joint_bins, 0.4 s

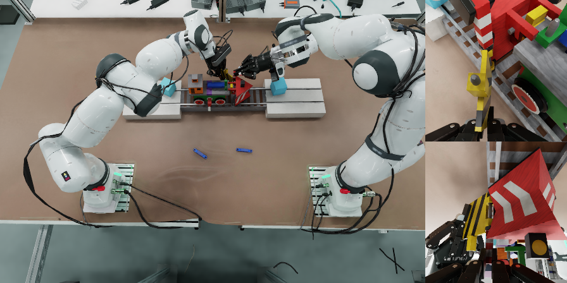R joints 25 22 4 -121 89 130 45, 479 -73 173, -5 87 -49, -100 -5 2, 11. L joints -56 56 29 -74 -59 112 119, 522 -6 72, -30 -39 -87, -79 62 -1, 7. Camera -248 14 1157, 36 2 -93, 1 -100 -2

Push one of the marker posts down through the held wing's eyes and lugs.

128 128 128 128 129 128 127 7 128 128 128 128 128 128 128 21
